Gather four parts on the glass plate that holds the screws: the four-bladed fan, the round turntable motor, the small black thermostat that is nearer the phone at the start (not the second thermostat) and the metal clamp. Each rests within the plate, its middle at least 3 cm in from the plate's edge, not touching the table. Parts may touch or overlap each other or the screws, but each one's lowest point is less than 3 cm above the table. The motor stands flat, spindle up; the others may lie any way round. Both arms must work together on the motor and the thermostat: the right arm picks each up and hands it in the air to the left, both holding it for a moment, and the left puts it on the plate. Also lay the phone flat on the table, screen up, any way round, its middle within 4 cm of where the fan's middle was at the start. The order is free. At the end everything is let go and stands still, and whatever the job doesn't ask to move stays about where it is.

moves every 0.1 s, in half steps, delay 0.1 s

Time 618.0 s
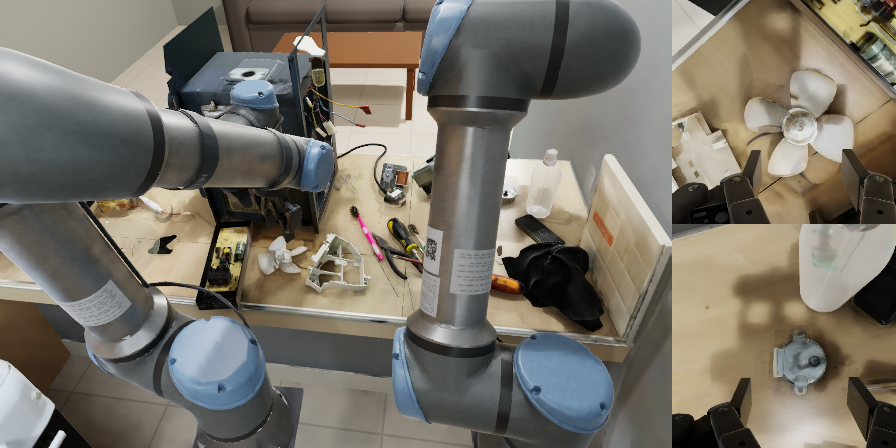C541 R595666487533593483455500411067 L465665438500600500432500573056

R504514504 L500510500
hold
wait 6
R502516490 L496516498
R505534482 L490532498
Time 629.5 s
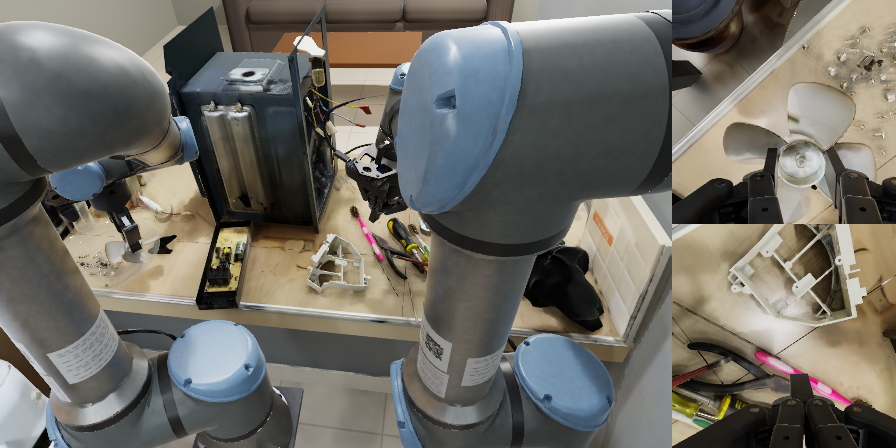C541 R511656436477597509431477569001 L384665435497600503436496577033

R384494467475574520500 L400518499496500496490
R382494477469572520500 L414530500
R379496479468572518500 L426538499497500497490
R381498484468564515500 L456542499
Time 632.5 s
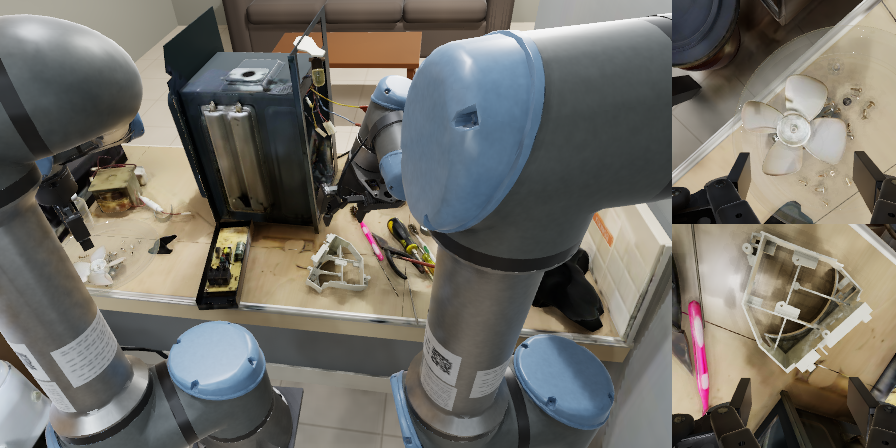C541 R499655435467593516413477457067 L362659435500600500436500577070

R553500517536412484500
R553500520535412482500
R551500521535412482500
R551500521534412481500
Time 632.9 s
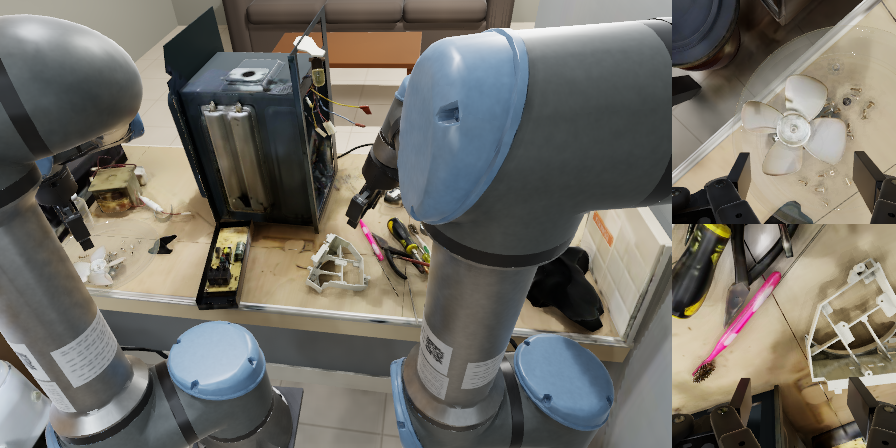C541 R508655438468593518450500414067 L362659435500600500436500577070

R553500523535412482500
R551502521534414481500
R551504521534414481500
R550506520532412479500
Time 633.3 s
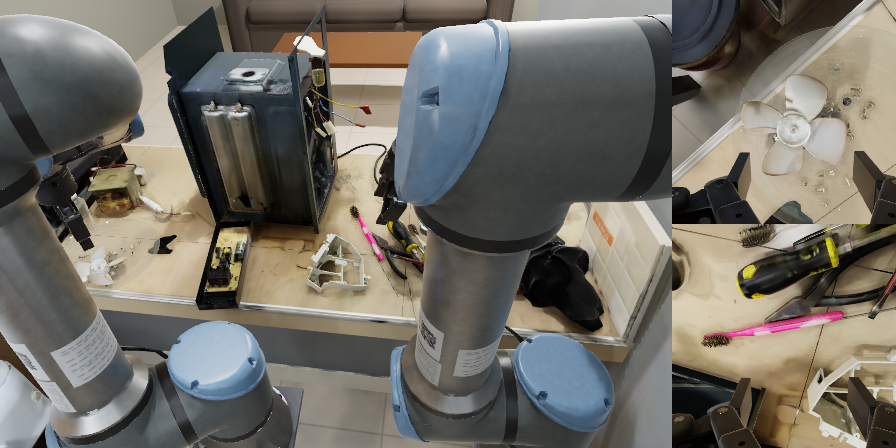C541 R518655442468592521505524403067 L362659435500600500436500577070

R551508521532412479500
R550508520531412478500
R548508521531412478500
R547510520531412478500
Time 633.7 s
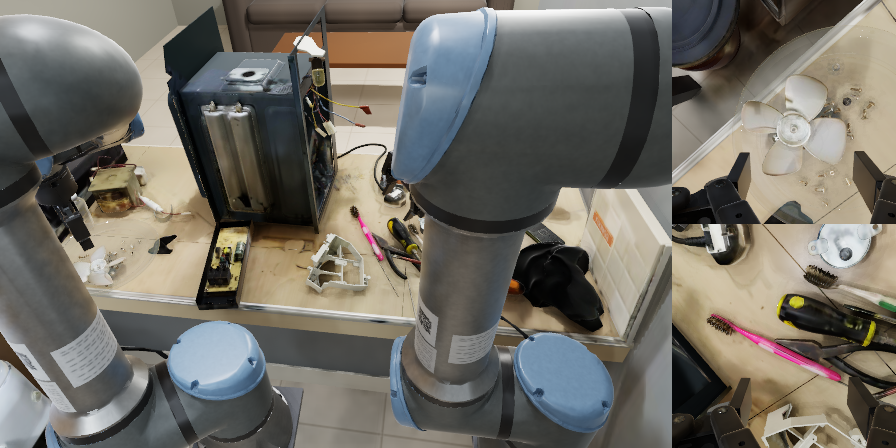C541 R527657446469592522559537428067 L362659435500600500436500577070

R547512520531412478500
R547512520531412478500
R546514521531412478500
R544514519530412476500
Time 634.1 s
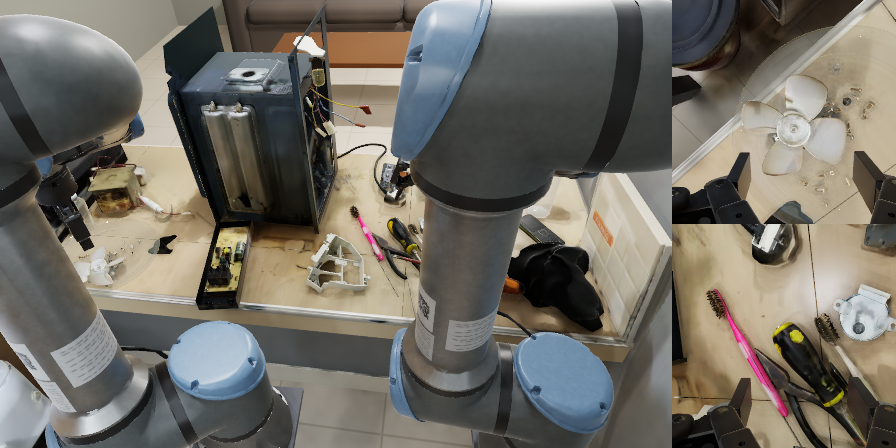C541 R536659450469592523591535480067 L362659435500600500436500577070

R544516519530412476500
R544516519530412476500
R546520521530412476500
R541522519528418477500
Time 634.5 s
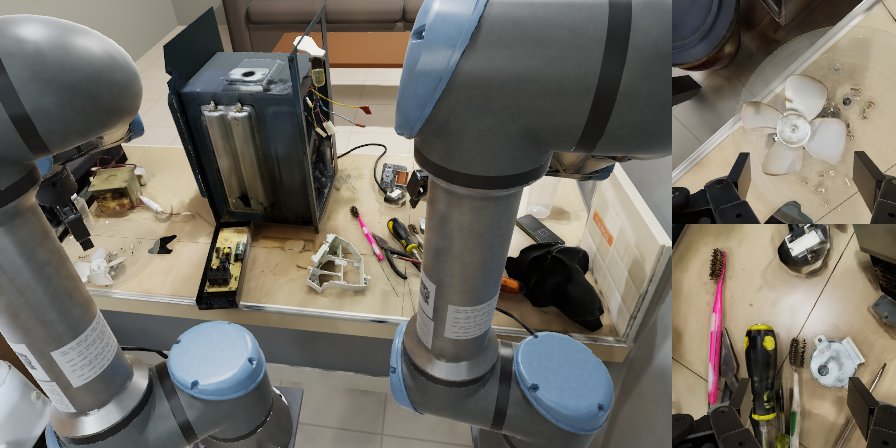C541 R544662453470593523590519540067 L362659435500600500436500577070

R539526516525424480500
R528532510516448485500
R517536507510468491500
R507524502504488496500
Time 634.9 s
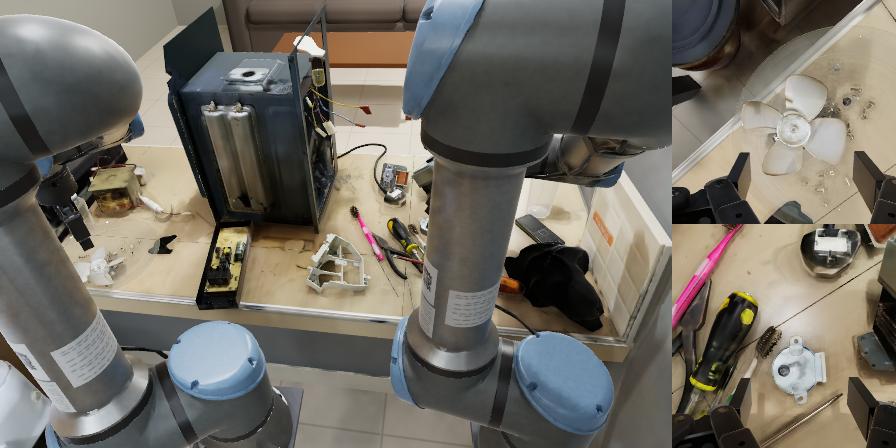C541 R550667456471593524566502575067 L362659435500600500436500577070

R503512500
hold
hold
hold
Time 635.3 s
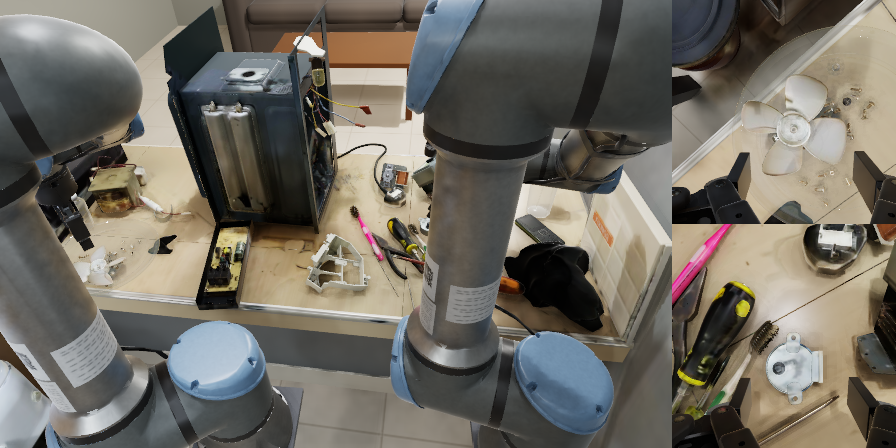C541 R551669456471593524563500578067 L362659435500600500436500577070

hold
R496518498
R494536500499502501500
R493556501
R496564501
R496554498
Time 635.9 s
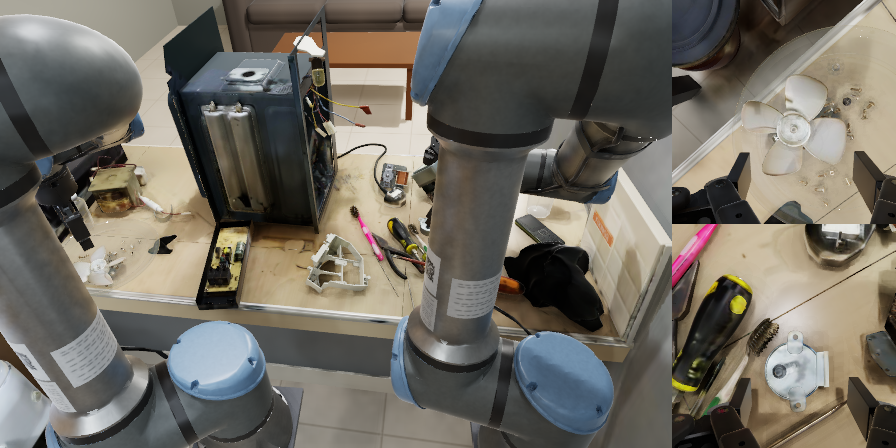C541 R550676456471593524564500577067 L362659435500600500436500577070

R499540499
R497518500
R500510500
hold
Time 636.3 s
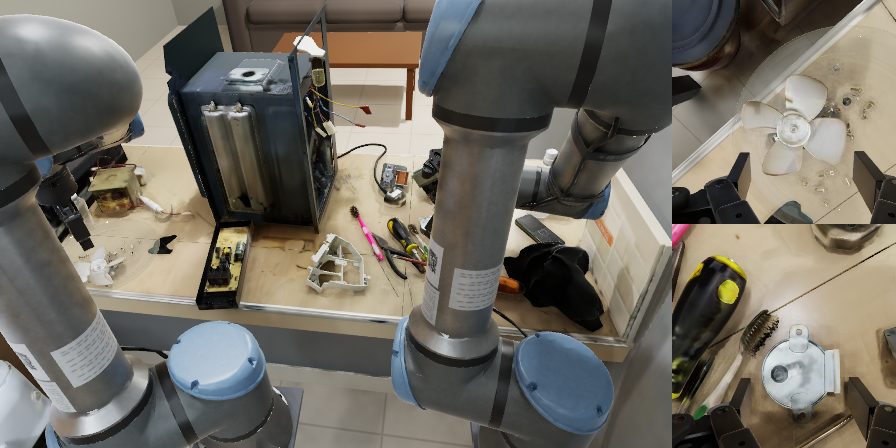C541 R550683456471593524564501577067 L362659435500600500436500577070

hold
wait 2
R500500500500502500460
R500500500500502500460
R500500500500502500460
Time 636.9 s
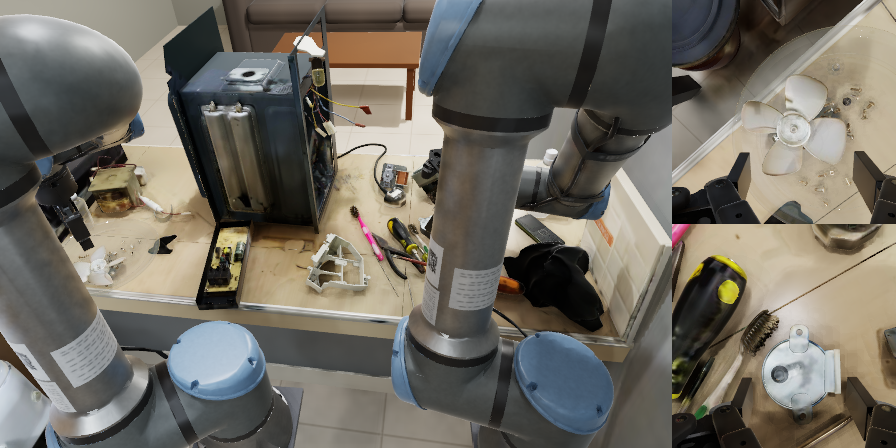C541 R550683456471593524564501577060 L362659435500600500436500577070

R499500499500500500460
R499500499500500500460
R499500499500500500460
R499484499
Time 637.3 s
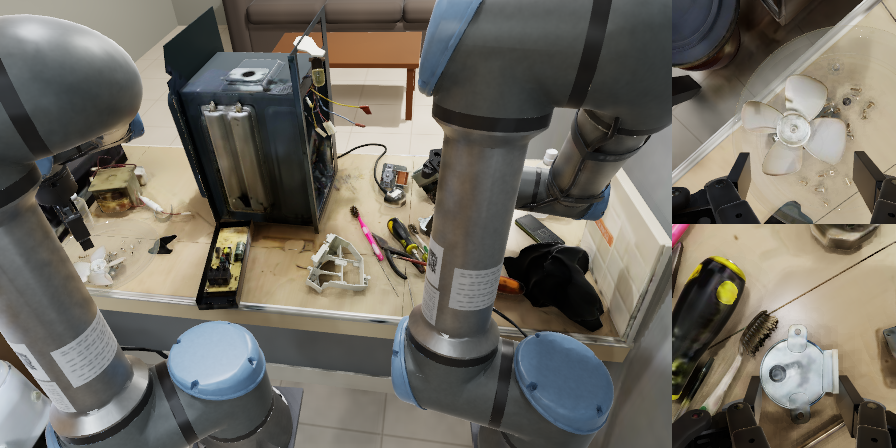C541 R550683456471593524564500576054 L362659435500600500436500577070

R499466499
R500434500
R500412503
R501418504
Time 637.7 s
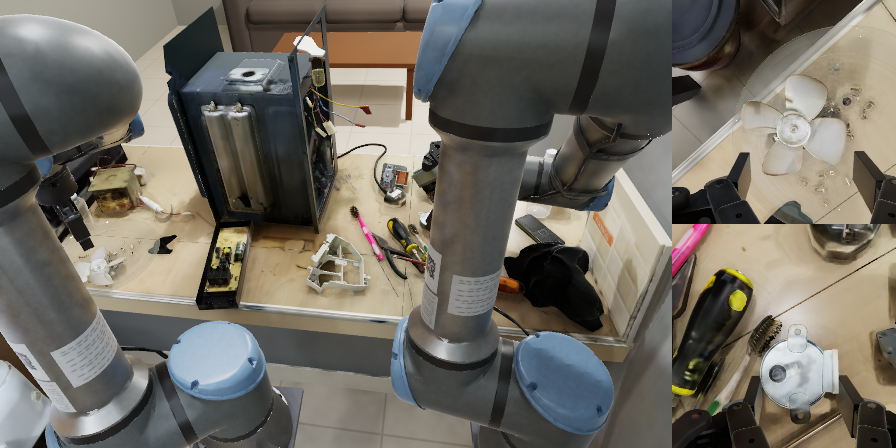C541 R550676456471593524564501576054 L362659435500600500436500577070

R500436503
R500468503
R500484503
hold
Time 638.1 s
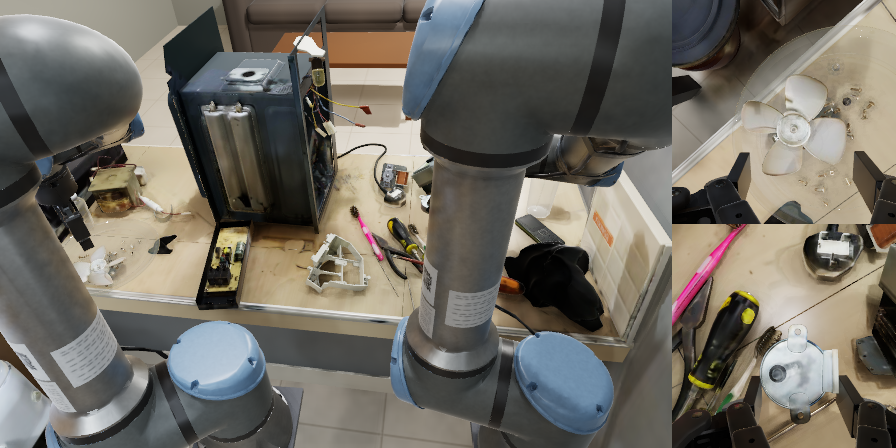C541 R550666456471593524565501576054 L362659435500600500436500577070

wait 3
R495482497501496501490 L518498500499504496500
R488468492500492503490 L538494498499510493500
R458460474504476513490 L578486497499520487500
R433466458506462522490 L602482494501526483500
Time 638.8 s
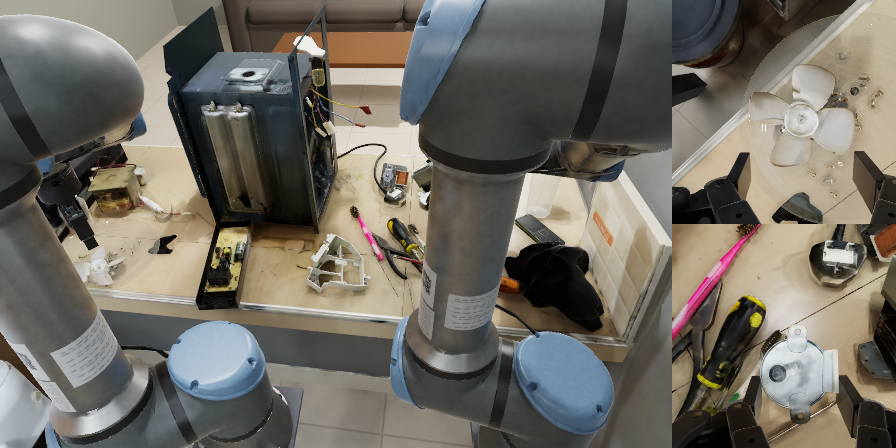C541 R548662455468592523561502579054 L367659435503600500439502580070

R406472440520452520490 L626478494501532480500
R398476431531452510490 L635476495503534479500
R391480423543458491490 L640476495504534478500
R391482423548464479490 L642476494506534476500
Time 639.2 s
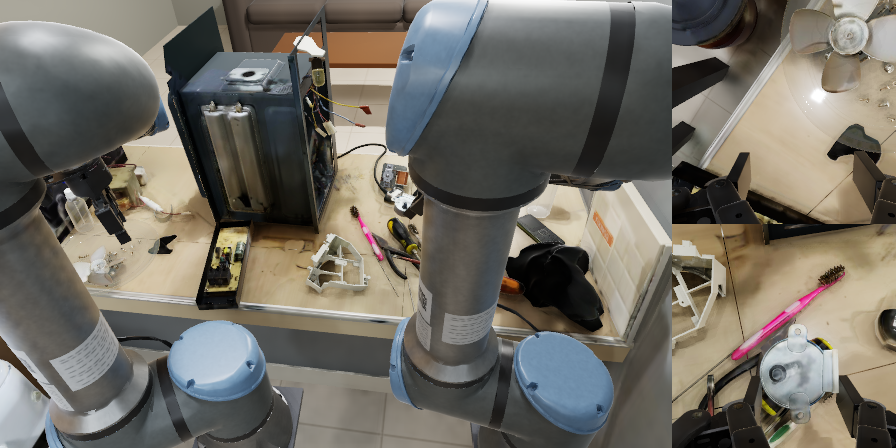C541 R531657444454585524537494593054 L389655434515599499457508590070

R386486427546472470490 L641476492506534476500
R383486433537474469490 L641476492507534478500
R372490451511478477490 L639476493507534478500
R367494466491482484490 L639476493510534478500
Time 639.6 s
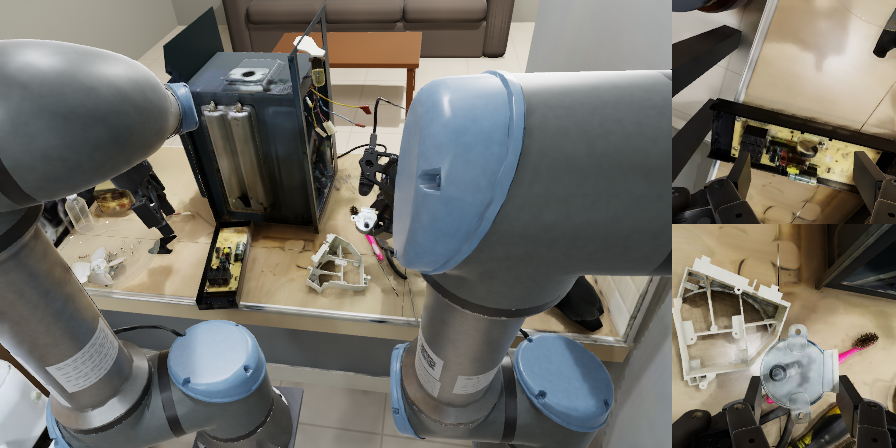C541 R510654432462585538515465593053 L415650433529596498479509597070

R363498488465490494490 L639476493511534477500
R364502498452494500490 L641478492511532477500
R372506507450496504490 L632496494510528481500
R378510508457496503490 L624512494509522484500
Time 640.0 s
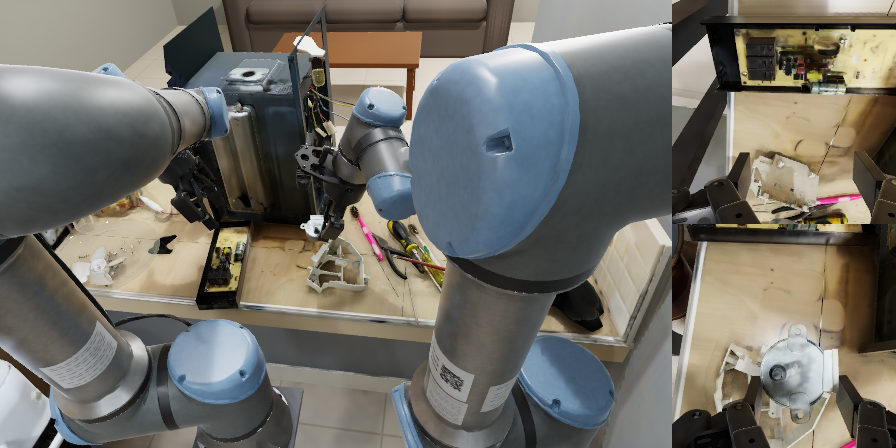C541 R485654429464592517507485599053 L441646432542591497500504600070

R409514504476498500490 L587528495506512492500
R433514503489500499490 L557532495502504496500
R470510500 L521522497
R487504501 L510510496
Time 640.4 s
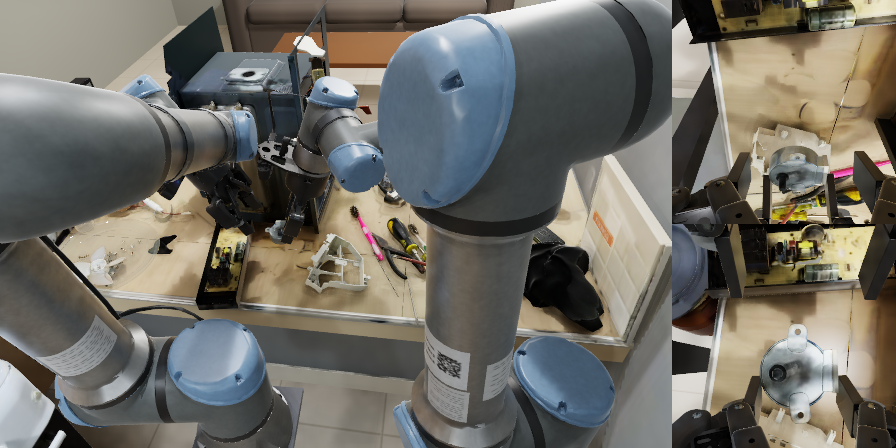C541 R469656430463593502506500600053 L456650431547588496508500600070

hold
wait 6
L508510500
L516520499
L526530499
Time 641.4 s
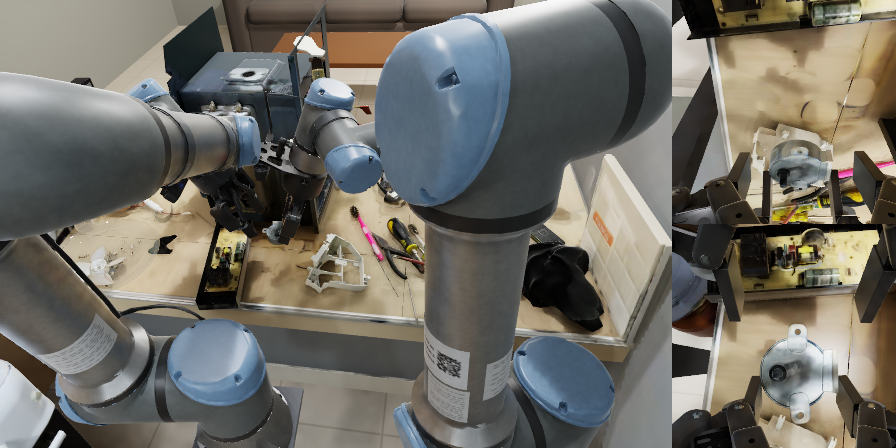C541 R468657430463593502506500600053 L457652431547588496508500600070

L528534499
L526530499
L520522498
L510510499
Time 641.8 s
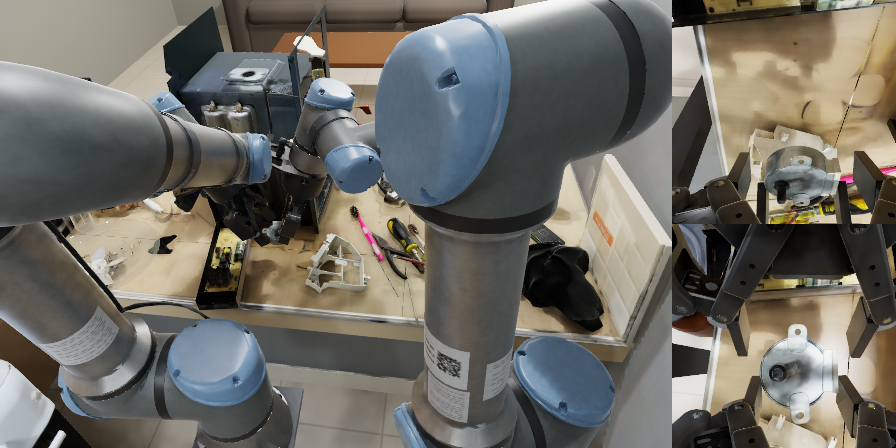C541 R469657430463593502506500600053 L462657430547588496508500600070

L504504499
L500502500
hold
L499500501500500500460
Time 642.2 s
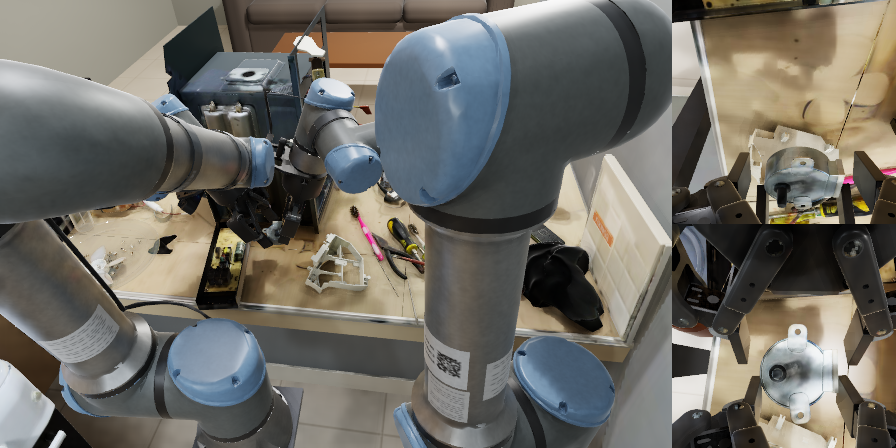C541 R469657430463593502506500600053 L463658430547588496508500600070

L500500500500500500460
L500500500500500500460
L500500500500500500460
L500500500500500500460
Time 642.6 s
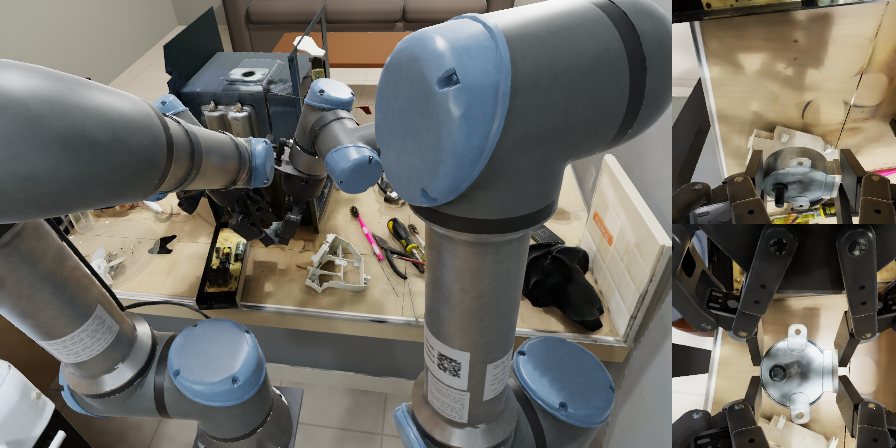C541 R468657430463593502506500600053 L463658430547588496508500600053

L500500500500500500460
L500500500500500500460
hold
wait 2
R500498503500500500514
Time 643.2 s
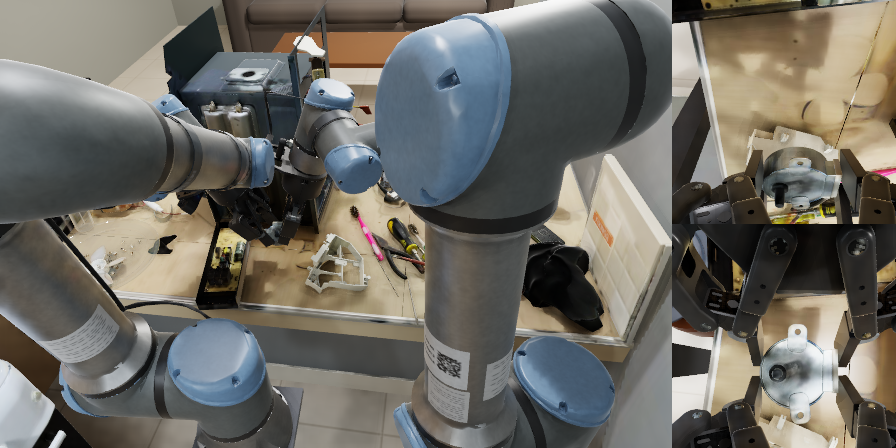C541 R468657430463593502506500600053 L463658430547588496508500600053

R500498503500500500511
R515486502500500500511
R531476499501500501505
R571474495514494501500 L480498502
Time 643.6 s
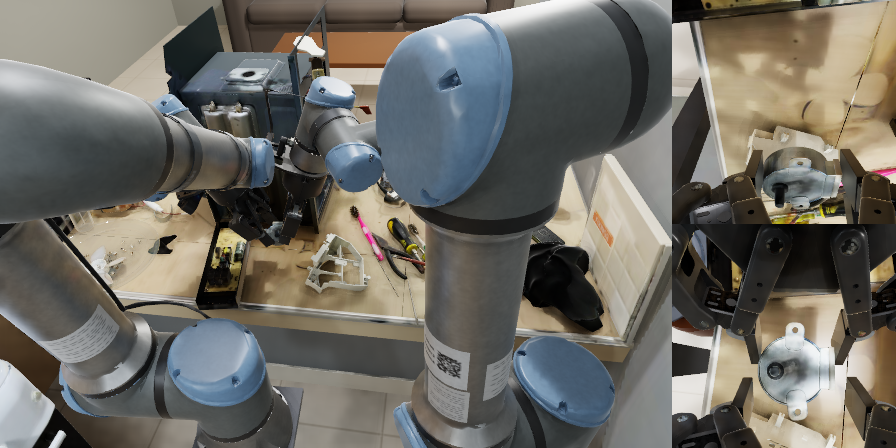C541 R470655430463593502506500600064 L463658430547588496508500600053

R598482493525488501500 L463494504500498500490
R626500494545480500500 L424496514498482507490
R632514494554476500500 L400502523495468512490
R637526500550480496500 L376510533492450515490
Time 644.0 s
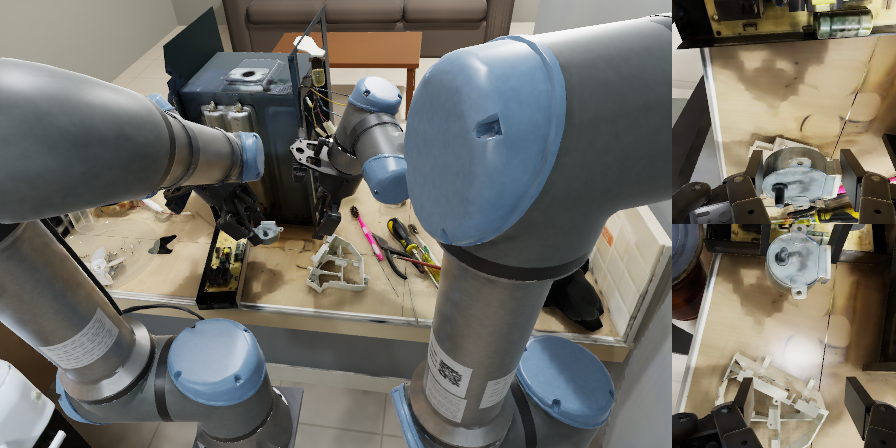C541 R488653430461591517498480598064 L454658431545589498502501600053

R637526509541486492500 L373514536492444515490
R639524526522498488500 L372516537495438515490
R637522536508504488500 L372516537496438517490
R633516550487516485500 L372518537498436513490
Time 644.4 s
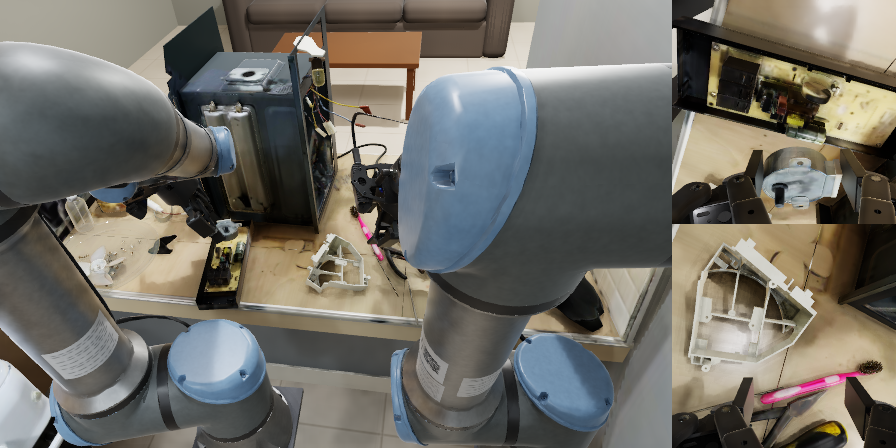C541 R514657432464586535489459590064 L431661437535593508466504594053

R633514555478522485500 L370518538499434511490
R628512562470528484500 L372518537502434509490
R628514565470530484500 L372516537502434509490
R622512570468528483500 L372516537505436506490
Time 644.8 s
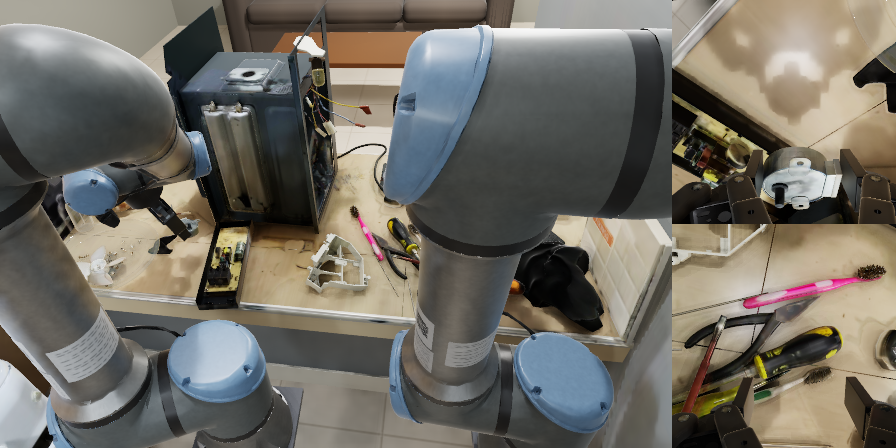C541 R538660443478594527499472596064 L408664444522595520431501572053

R622514573470526481500 L372516537507436505490
R618516577473518482500 L371516535510436502490
R616520581476512482500 L371516535511434501490
R603524579477504486500 L371516535514436498490
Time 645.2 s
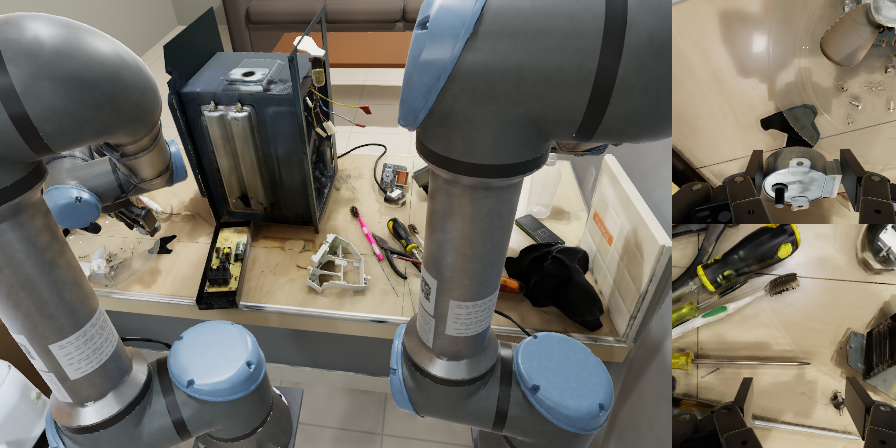C541 R560662457492599512511489599064 L385667451509595531407497538053

R592530576478500487500 L372518537516436497490
R557538548485500492500 L376526536519440494490
R531542526493500495500 L381534535519442494490
R508528503 L411546523514458495490
